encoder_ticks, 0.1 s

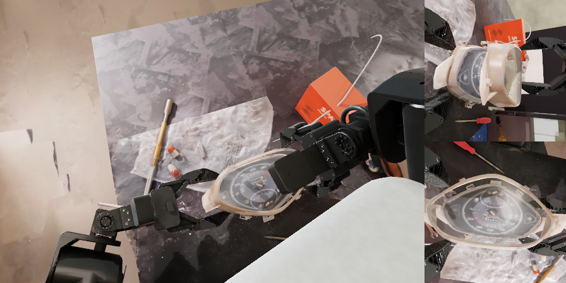R joints -80 -56 80 -157 -45 87 33, 262 -137 128, 8 16 -98, 98 19 11, 79. L joints 14 31 -17 -109 7 -6 -65, 258 2 51, -1 -97 -25, -100 3 -7, 66. Camera 170 60 783, 27 -8 -96, -28 -96 0
1143,1410,2957,257,1532,3036,2428,79,2208,2399,1856,813,2123,1980,1311,66

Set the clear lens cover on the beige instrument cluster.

1143,1411,2957,259,1531,3036,2426,38,2208,2399,1856,813,2123,1980,1311,54
